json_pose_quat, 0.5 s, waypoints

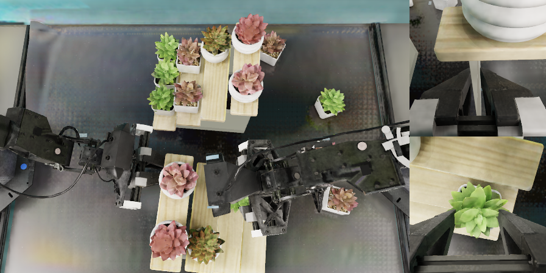R -70 -60 154, -4 32 -95, 99 13 0, 43. L -30 64 122, -8 -92 -39, -100 9 0, 7. Camera -166 21 811, 29 -2 -96, 1 -100 2
{"right": {"position": [-0.070, -0.060, 0.154], "rotation": [0.123, -0.652, -0.740, -0.111], "gripper": 0.043}, "left": {"position": [-0.030, 0.064, 0.122], "rotation": [0.409, 0.559, -0.616, 0.375], "gripper": 0.007}}

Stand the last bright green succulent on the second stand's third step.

{"right": {"position": [-0.069, -0.057, 0.152], "rotation": [0.121, -0.654, -0.739, -0.110], "gripper": 0.058}, "left": {"rotation": [0.412, 0.554, -0.620, 0.373], "gripper": 0.000}}
